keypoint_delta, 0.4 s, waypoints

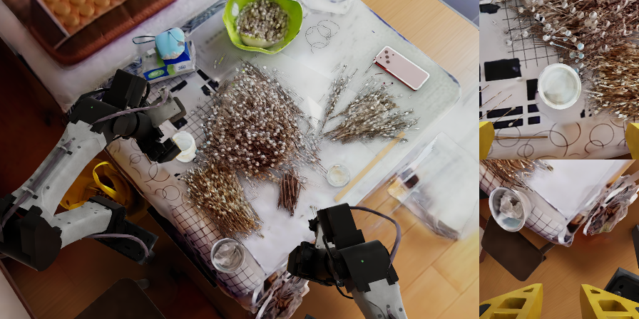R 130 911 119, -37 93 7, 91 37 -19, 25. L -179 918 433, 41 88 25, 54 -2 -84, 93. Camera 1088, 0 93 37, 100 0 0

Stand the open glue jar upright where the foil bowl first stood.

R500500500496498501504502499 L500498500502499497497498504
